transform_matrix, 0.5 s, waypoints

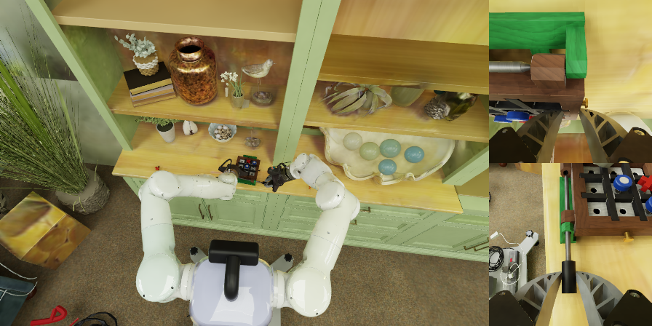R 544 -107 36, 9 58 -81, 99 -16 0, 13. L 626 53 46, 75 -11 -65, 15 99 0, 16. Camera -100 -33 1222, 54 3 -84, 7 -100 1
right matrix: 0.133 0.987 0.094 0.544 0.795 -0.163 0.584 -0.107 0.592 -0.003 -0.806 0.036; gripper: 0.013
left matrix: -0.641 0.146 0.754 0.626 0.096 0.989 -0.109 0.053 -0.762 0.002 -0.648 0.046; gripper: 0.016

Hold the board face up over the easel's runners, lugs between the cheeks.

right matrix: 0.133 0.987 0.093 0.544 0.795 -0.163 0.585 -0.108 0.592 -0.004 -0.806 0.036; gripper: 0.000
left matrix: -0.618 0.151 0.771 0.627 0.079 0.988 -0.131 0.055 -0.782 -0.020 -0.623 0.046; gripper: 0.000
